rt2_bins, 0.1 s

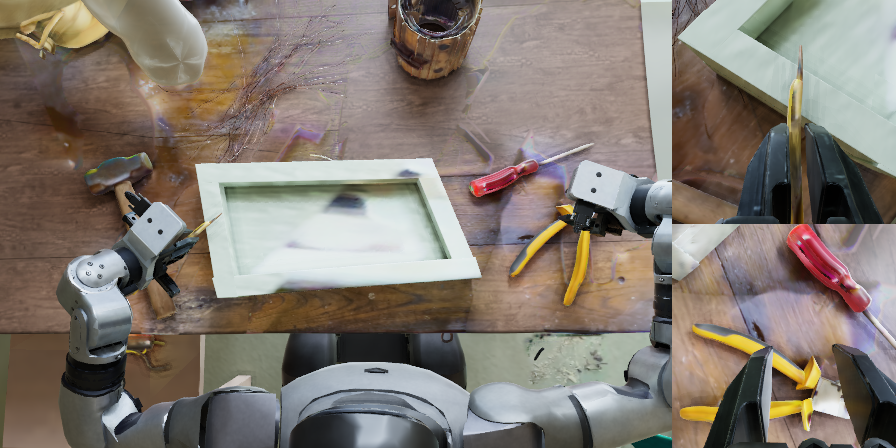R 265 -267 103, 14 46 -88, 95 -33 -2, 34. L 213 253 108, 39 -42 -82, -73 -69 1, 8. Camera 145 -1 858, 12 6 -99, 2 -100 -6

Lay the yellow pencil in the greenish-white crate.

0 130 128 127 124 129 132 149 128 123 129 128 128 124 255
